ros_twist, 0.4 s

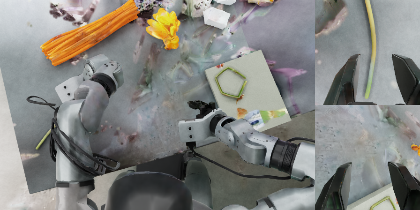R 239 -79 98, 34 49 -80, 88 14 45, 42. L 283 212 37, -23 38 -90, 85 52 0, 38. Camera 151 1 871, 13 1 -99, 4 -100 -1

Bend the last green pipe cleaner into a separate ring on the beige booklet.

right_twist: {linear: {x: 0.000, y: 0.000, z: 0.000}, angular: {x: 0.00, y: 0.00, z: 0.00}}
right_gripper: {position: 0.044}
left_twist: {linear: {x: -0.006, y: 0.006, z: -0.024}, angular: {x: 0.01, y: 0.00, z: 0.00}}
left_gripper: {position: 0.030}
